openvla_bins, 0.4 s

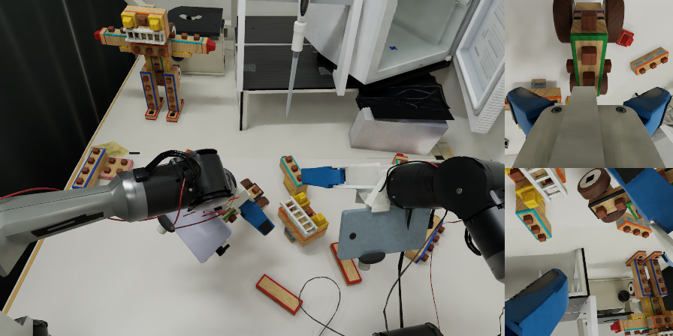R 133 15 639, -35 3 94, -94 5 -35, 69. L -28 64 711, 6 23 97, -67 -72 21, 29. Camera 705, 5 -66 -75

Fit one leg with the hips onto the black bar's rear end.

128 128 128 128 128 128 124 131 127 132 129 113 73 0
